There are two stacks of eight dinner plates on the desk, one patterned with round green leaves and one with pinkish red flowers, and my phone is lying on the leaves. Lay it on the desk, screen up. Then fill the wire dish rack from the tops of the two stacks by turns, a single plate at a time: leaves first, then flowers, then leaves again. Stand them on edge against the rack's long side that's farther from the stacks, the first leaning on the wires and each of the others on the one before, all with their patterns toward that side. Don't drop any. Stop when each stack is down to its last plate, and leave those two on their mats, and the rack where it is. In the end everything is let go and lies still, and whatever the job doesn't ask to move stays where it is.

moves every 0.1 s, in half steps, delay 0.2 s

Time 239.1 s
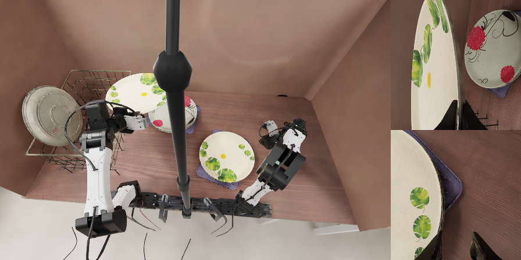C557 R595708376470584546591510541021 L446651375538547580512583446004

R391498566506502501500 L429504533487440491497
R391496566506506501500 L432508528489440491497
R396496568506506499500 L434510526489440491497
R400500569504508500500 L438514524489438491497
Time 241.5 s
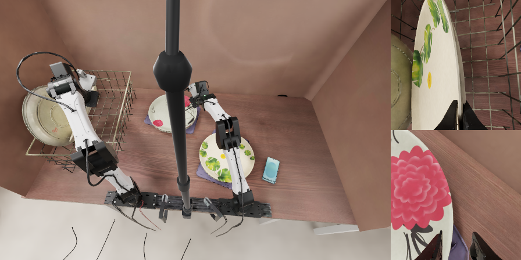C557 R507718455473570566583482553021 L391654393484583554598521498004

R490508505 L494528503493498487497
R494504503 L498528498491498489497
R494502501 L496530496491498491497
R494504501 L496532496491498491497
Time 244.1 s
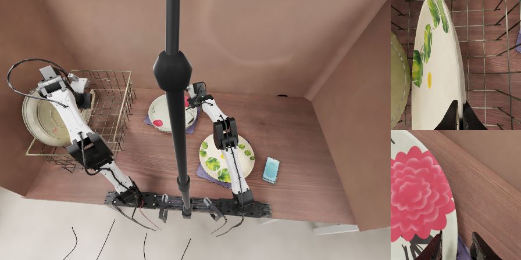C557 R505720456474570567584481552021 L384662393494587549600506500004

L493502509
L491502509504502500514
L485502509504502500511
L471496509499504512517
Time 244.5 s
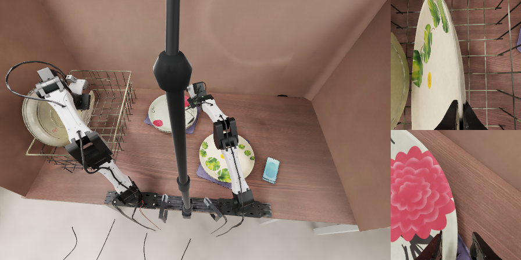C557 R505720456474570567584481552021 L383663393496587550600505500005

L457490508496504524509
L442484507493504537515
L432482504490502543510
L426484505490502549515
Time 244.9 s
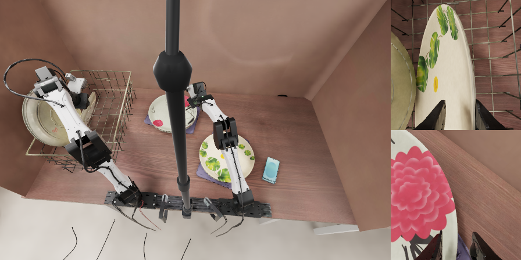C557 R505720456474570567584481552021 L380661395493586551599510496026

L422486505489502551510
L422492499484502550515
L421496497482500550510
L417496497482500550515
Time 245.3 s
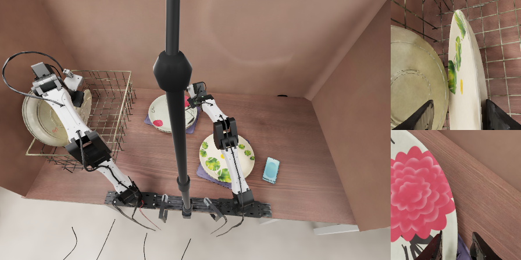C557 R505720456474570567584481552021 L371657396476582552594532493045

L415502496482500548510
L419512493480500544515
L421516489478498542510
L425512487480496542515
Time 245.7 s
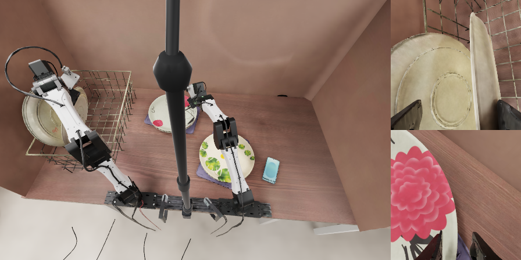C557 R505720456474570567584481552021 L361653399457573553582556489065

L428508486480496540510
L434502482479496538513
L438490485483498538509
L456498484486496525500
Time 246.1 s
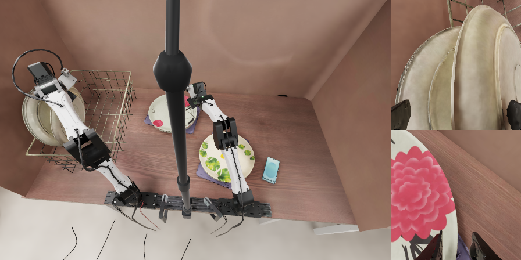C557 R505720456474570567584481552021 L350653400443565551568572485083

L465504485486496521500
L465502489488496523500
L471502487492496519500
L474504484491496517500
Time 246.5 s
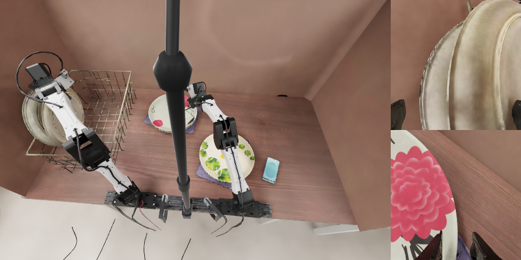C557 R505720456474570567584481552021 L343651400434557549556581481090

L476498484493496517500
L478490484495494516500
L480488482495494516500
L480486482495494516500
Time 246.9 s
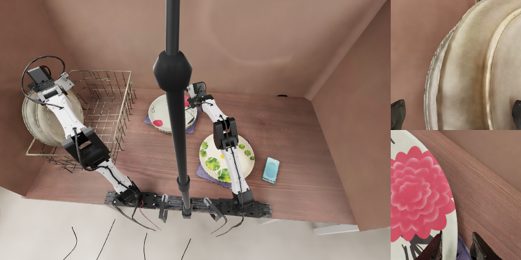C557 R505720456474570567584481552021 L339653401430553549548585477090

L484486481497494514500
L486484481497494512500
L488484481499494512500
L492482481501494510500
